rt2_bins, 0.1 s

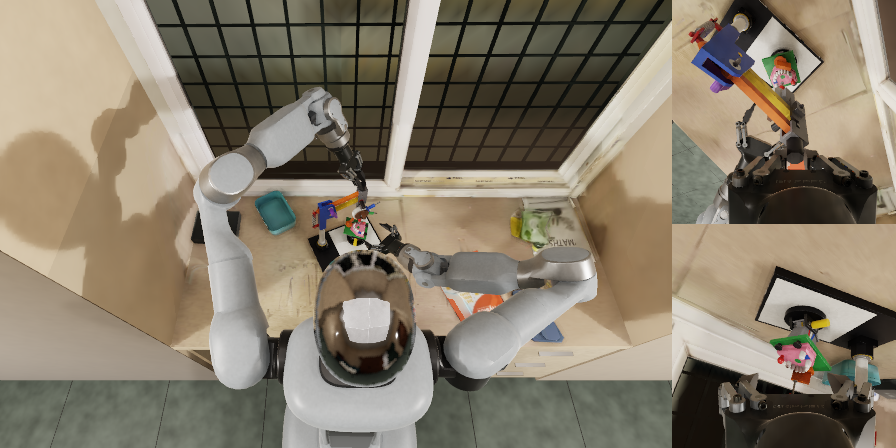R 500 -77 136, 70 52 -49, -67 73 -17, 82. L 559 -36 336, -19 -42 -89, 90 -43 1, 20. Camera -151 26 1309, 50 2 -86, 0 -100 -2

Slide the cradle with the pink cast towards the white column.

0 129 126 127 136 138 122 49 128 128 128 128 128 128 255
